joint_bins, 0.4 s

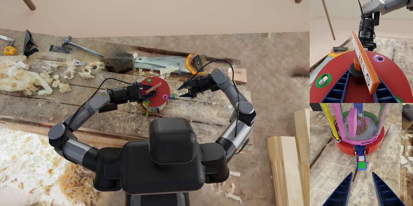R joints -63 -59 68 -59 42 -68 -15, 430 -157 68, -5 74 -67, 99 14 7, 39. L joints -40 67 -44 -109 -39 -30 -12, 394 19 216, 24 -94 -24, -97 -25 0, 37. Camera -14 33 1271, 30 -2 -95, -5 -100 1

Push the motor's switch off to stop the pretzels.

128 127 128 127 128 128 128 101 128 128 128 128 128 128 128 74
